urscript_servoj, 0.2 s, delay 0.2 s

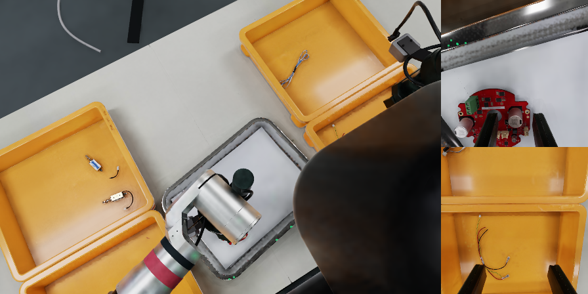R joints -4 -36 -30 -131 -44 109 -86, 228 -404 174, 16 -4 -99, -1 -100 4, 65. L joints -46 30 -57 -108 32 94 -70, 217 61 33, 0 0 -100, 100 -6 0, 35. Camera 163 94 851, 23 -14 -96, -51 -86 0
servoj([-0.0680, -0.6343, -0.5164, -2.2901, -0.7647, 1.9004, -1.4961]) # right
rq_move(0) # right
servoj([-0.8093, 0.5259, -1.0020, -1.8804, 0.5556, 1.6336, -1.2146]) # left
rq_move(120) # left

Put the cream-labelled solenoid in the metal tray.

servoj([-0.8626, 0.5898, -0.8981, -2.0431, 0.6750, 1.7980, -1.2276]) # left
